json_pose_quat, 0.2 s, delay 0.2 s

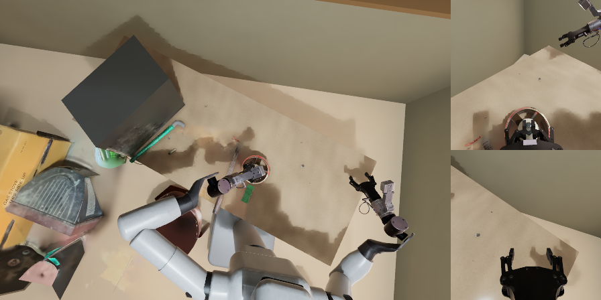R 465 -442 139, 76 29 -58, 37 -93 3, 71. L 423 57 182, 40 -65 -65, -85 -53 0, 11. Camera 367 196 1224, 12 2 -99, 15 -99 0
{"right": {"position": [0.465, -0.442, 0.139], "rotation": [0.075, -0.872, -0.173, -0.451], "gripper": 0.071}, "left": {"position": [0.423, 0.057, 0.182], "rotation": [0.204, 0.795, -0.437, 0.367], "gripper": 0.011}}

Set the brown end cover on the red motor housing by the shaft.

{"left": {"position": [0.429, 0.057, 0.179], "rotation": [0.204, 0.794, -0.437, 0.370], "gripper": 0.000}}
